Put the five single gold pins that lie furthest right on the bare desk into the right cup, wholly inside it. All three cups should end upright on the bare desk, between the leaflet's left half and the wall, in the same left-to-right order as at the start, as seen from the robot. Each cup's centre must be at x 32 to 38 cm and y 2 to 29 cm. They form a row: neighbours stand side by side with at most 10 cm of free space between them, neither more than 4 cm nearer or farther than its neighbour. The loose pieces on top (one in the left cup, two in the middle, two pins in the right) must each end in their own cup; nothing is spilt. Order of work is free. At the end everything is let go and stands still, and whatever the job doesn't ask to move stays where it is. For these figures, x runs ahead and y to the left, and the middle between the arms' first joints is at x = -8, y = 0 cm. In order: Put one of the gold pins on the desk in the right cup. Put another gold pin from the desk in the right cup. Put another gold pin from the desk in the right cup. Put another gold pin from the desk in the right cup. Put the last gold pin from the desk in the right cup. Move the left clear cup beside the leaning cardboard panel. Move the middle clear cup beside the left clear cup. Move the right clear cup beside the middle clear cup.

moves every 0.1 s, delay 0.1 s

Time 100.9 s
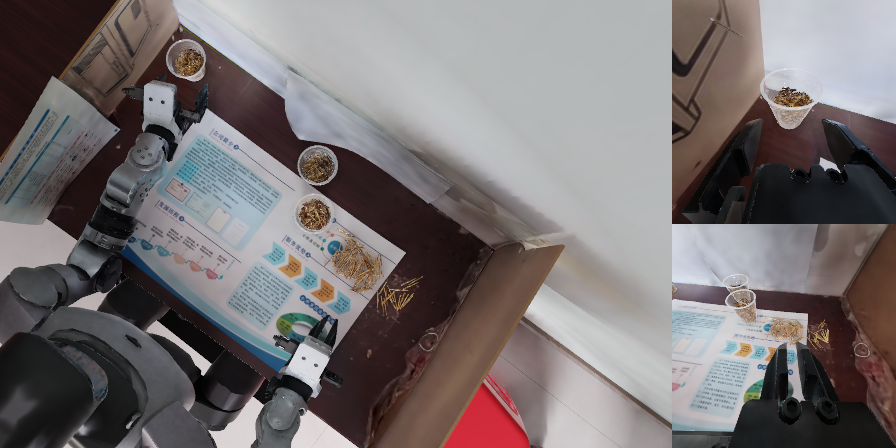C586 R497771236541550576588500453010e465740158 L435788332526543586596500471066e402768254

L516495469501512499500
L522497474502517499500
L526501477502522499500
L528502478502523498500
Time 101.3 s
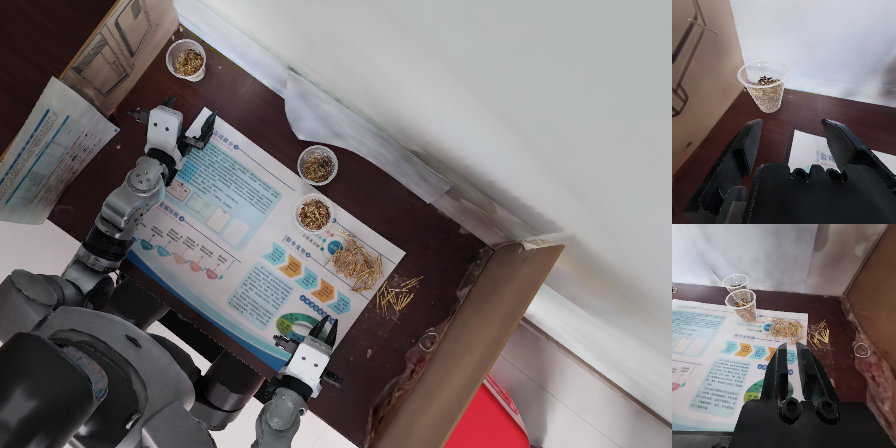C586 R497771236541550576588500453010e465740158 L441787323540542581589501455066e398770249

L528502479502523498500
L529503478500522497500
L528505478499522498500
L527506478499522498500
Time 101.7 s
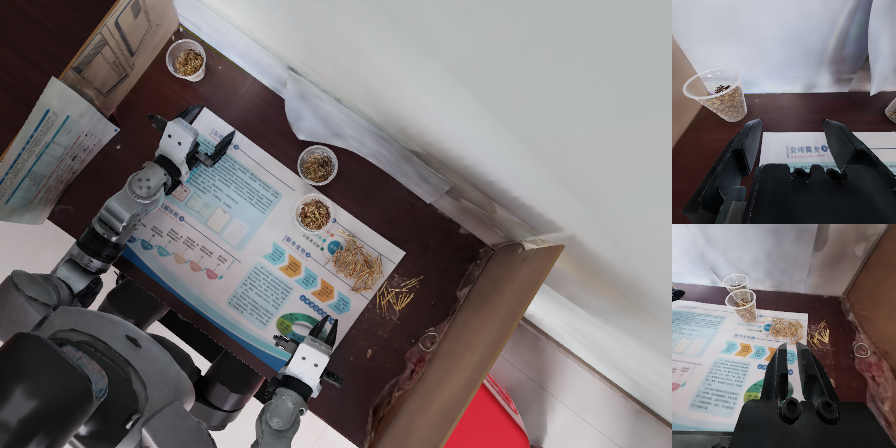C586 R497771236541550576588500453010e465740158 L451787316562539569574502433066e394769251

L527505478500523498500
L527504478500522497500
L526504478500522497500
L526504479499522496500
